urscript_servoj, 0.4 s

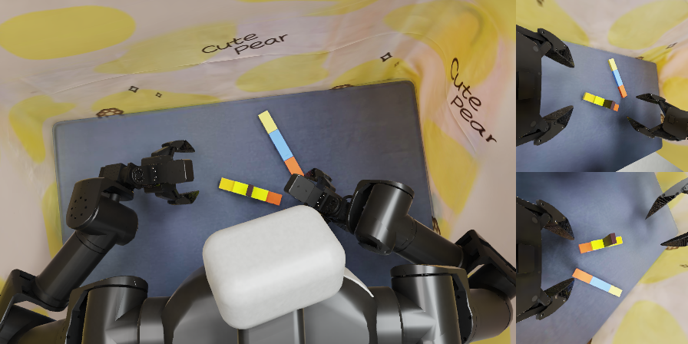R joints 6 -44 34 -149 -40 81 -10, 211 -83 69, 26 37 -89, 83 -56 1, 92. L joints 18 50 -12 -139 -16 40 -64, 275 154 107, 9 -52 -85, -100 -5 -8, 92. Camera 172 6 1255, 8 0 -100, -5 -100 0
servoj([0.1006, -0.7735, 0.5926, -2.5977, -0.6895, 1.4137, -0.1791]) # right
rq_move(0) # right
servoj([0.3163, 0.8749, -0.2067, -2.4177, -0.2789, 0.6982, -1.1256]) # left
rq_move(0) # left

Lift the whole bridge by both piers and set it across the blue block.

servoj([0.0004, -0.7764, 0.7022, -2.5775, -0.6684, 1.4233, -0.1446]) # right
servoj([0.1834, 0.8834, -0.3815, -2.3728, -0.3506, 0.6803, -1.1832]) # left
